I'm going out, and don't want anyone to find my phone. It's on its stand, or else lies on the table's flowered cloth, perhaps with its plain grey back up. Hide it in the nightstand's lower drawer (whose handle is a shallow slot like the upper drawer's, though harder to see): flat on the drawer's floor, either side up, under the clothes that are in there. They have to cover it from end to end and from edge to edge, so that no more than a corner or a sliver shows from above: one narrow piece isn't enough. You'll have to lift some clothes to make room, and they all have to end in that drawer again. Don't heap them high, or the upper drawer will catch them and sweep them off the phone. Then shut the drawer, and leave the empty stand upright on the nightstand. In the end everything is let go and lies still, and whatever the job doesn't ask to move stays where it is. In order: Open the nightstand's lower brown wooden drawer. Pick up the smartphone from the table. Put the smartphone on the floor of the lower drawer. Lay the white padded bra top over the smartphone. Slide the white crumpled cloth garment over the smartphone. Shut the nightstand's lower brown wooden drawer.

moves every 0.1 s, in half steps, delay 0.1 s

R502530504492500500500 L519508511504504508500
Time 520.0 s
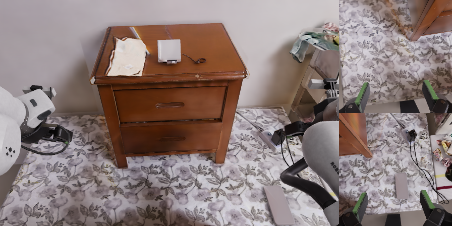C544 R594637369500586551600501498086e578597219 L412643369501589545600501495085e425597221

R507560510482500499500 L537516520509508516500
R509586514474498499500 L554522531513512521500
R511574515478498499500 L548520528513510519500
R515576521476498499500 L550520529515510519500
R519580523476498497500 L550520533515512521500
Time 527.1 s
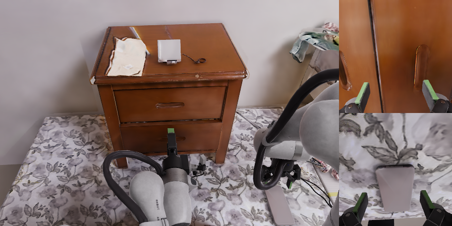C544 R603729378500597475600500502086e583578317 L498679408494501600501600499085e491671240

R504542502 L508504544
R504538502 L508502542
R504534502 L506502534
R504532502 L506500530
R502530504 L505498526
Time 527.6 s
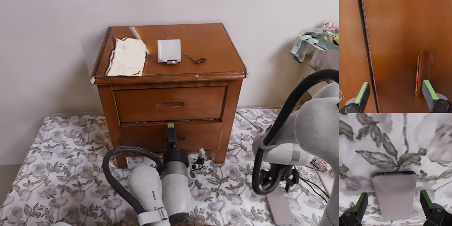C544 R603734378500597475600500501086e583580322 L498680415494501600500600499085e495671248

R502530504 L507496524
R502526506 L507494520
R502520506 L507494522
R500516506 L505492524
R500512508 L505492524
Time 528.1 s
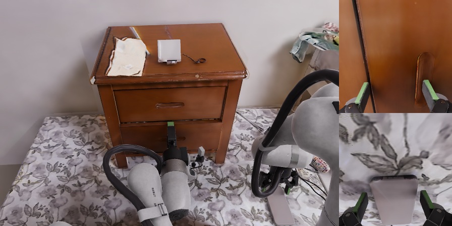C544 R603737377500597474600500501086e583582324 L498681418494501600500600499085e496671251

R500512508 L507492520
R500512508 L507490516
R500510506 L509490512
R500508502 L509490510
R500504502 L509490510
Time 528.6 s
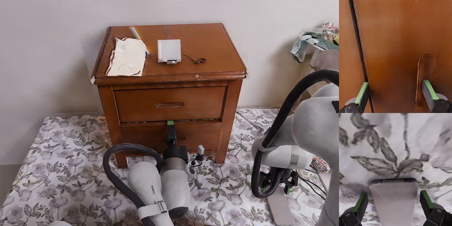C544 R603738378500597476600500502086e584582324 L498681419494501600500600499085e497671252

L507492510
L502494508
L502494508
L502494508
L502494508
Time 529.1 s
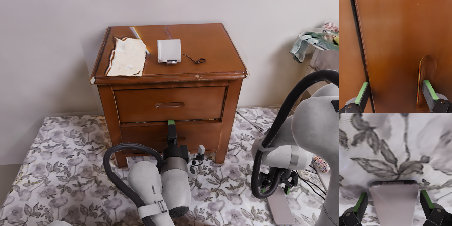C544 R603739378500597476600500502086e584582325 L499680419494501600500600499086e497671252

L502494508
L502494508
L502494508
L502494508
L502494508
L502494508
R500500498500500500460 L502496500502500500460
R500500498500500500460 L502496492502500500460
R500500498500500500460 L502494494502500500460
R500500500500500500460 L500500500500500500460
R500500500500500500460 L500500500500500500460
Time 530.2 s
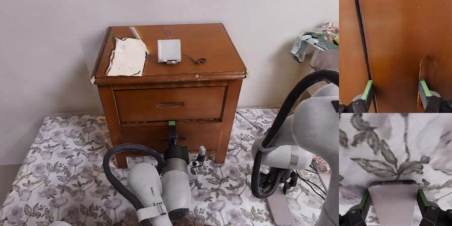C544 R603739379500597476600500502076e584582324 L499680418495500600499600500073e497671251

R500500500500500500460 L500500500500500500460
hold
R500470500 L501500488
R500440500 L501500478
R500432500 L501500474
R498408498 L503500450
R498394494 L504498426
